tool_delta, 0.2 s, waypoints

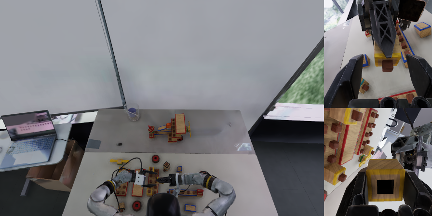R -30 956 309, -95 30 8, -31 -89 -34, 31. L -49 944 305, 97 25 -1, -11 40 -91, 49. Camera 1086, -1 76 65, 100 2 0

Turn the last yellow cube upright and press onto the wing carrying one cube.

R498503500499500500469 L501498500501501499501
